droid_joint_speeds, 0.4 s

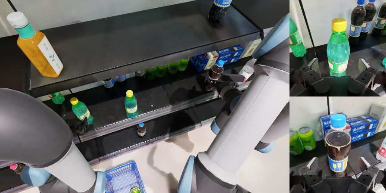R joints -233 -42 135 -240 -66 -15, 511 -543 601, 78 -37 -50, -42 -91 0, 85. L joints -200 -40 139 -249 -92 1, 536 189 603, 80 -33 -50, -38 -92 0, 85. Camera 145 2 1279, 49 -18 -85, -34 -94 1

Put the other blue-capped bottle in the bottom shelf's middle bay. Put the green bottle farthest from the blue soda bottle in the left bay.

[0.13, 0.12, -0.36, 0.21, -0.11, 0.08, 0.00, -0.01, 0.08, -0.33, 0.25, 0.01, -0.01, 0.00]
